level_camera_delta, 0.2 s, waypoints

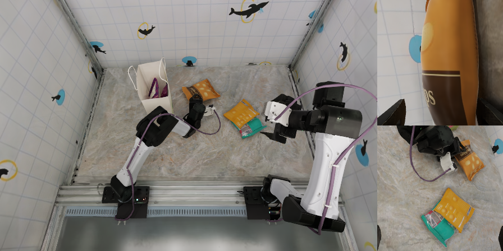R 240 595 354, -52 69 49, 26 -42 87, 96. L 11 907 665, 6 26 96, -1 97 -26, 58. Camera 943, -3 87 49, 100 3 0

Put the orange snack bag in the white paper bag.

R500500500500500500501 L504500504499501501501
